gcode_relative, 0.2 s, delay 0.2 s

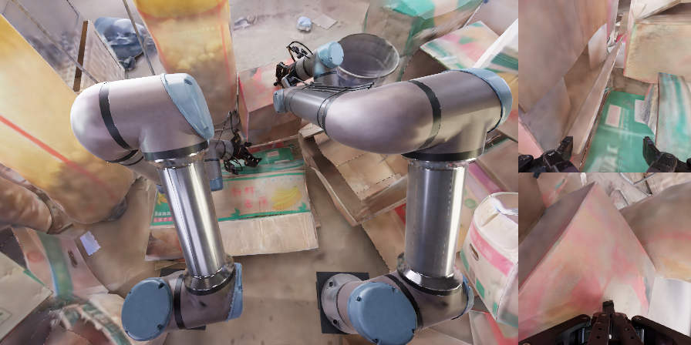R 819 -52 278, 45 50 -74, 49 55 67, 0. L 568 41 108, 36 -61 -71, -86 -50 0, 88. Camera 75 0 941, 43 2 -90, 2 -100 -2

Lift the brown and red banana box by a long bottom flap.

T1 G91 G1 X0.0 Y0.0 Z0.0 A0.0 B0.0 C0.0 S0.1
T2 G91 G1 X0.0 Y0.0 Z0.0 A0.0 B0.0 C0.0 S87.4
